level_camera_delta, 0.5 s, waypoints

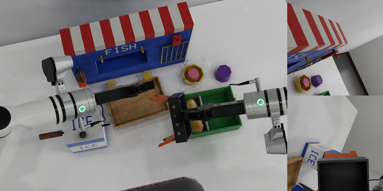R 81 797 229, -95 32 -5, -26 -85 -45, 3. L 14 790 297, 88 31 36, 42 -86 -30, 0. Camera 1032, 0 95 33, 100 0 0

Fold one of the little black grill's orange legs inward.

R501499501500500501497 L507511498500503501500
